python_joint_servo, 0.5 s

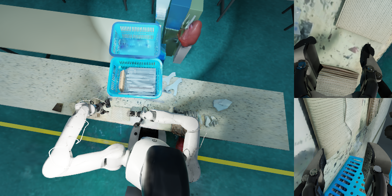R joints 13 -88 -29 -95 -89 -3 -2, 282 254 69, -8 86 -50, -4 50 87, 60. L joints 61 27 -48 -105 27 -57 -17, 303 473 115, 18 -28 -94, -90 -44 -4, 65. Camera 299 81 1013, 17 3 -98, 15 -99 0
right.servo_j([0.234, -1.538, -0.509, -1.662, -1.545, -0.051, -0.039])
right.gripper.move(0.060)
left.servo_j([1.070, 0.467, -0.843, -1.833, 0.468, -0.995, -0.293])
left.gripper.move(0.065)

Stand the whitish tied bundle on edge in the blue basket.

left.servo_j([1.276, 0.431, -0.844, -1.747, 1.036, -0.973, 0.318])
left.gripper.move(0.066)
